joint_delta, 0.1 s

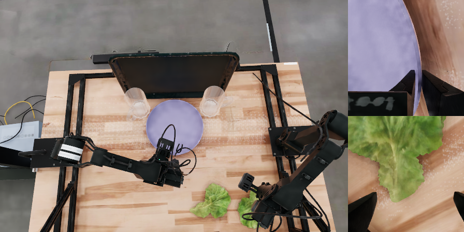R joints 53 90 54 -55 1 -4, -189 -310 56, 4 -1 -100, 56 83 1, 79. L joints -16 123 82 -46 -35 8, -14 54 30, 55 -19 -81, -74 33 -58, 6. Camera -163 6 1003, 30 0 -95, -5 -100 -1

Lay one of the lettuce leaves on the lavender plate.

R540520502526487470500 L500500500499500500494
